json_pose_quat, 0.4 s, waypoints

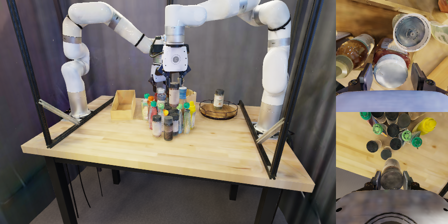R -184 -68 280, -2 -1 -100, 35 -94 0, 43. L 146 69 150, 1 0 -100, -73 68 0, 63. Camera -1010 -186 502, 91 16 -39, 17 -98 0
{"right": {"position": [-0.184, -0.068, 0.280], "rotation": [0.002, 0.984, 0.180, -0.012], "gripper": 0.043}, "left": {"position": [0.146, 0.069, 0.150], "rotation": [0.003, -0.400, 0.917, 0.000], "gripper": 0.063}}

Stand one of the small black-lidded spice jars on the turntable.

{"right": {"position": [-0.074, -0.122, 0.285], "rotation": [0.001, 0.985, 0.175, -0.002], "gripper": 0.000}, "left": {"position": [0.147, 0.069, 0.150]}}
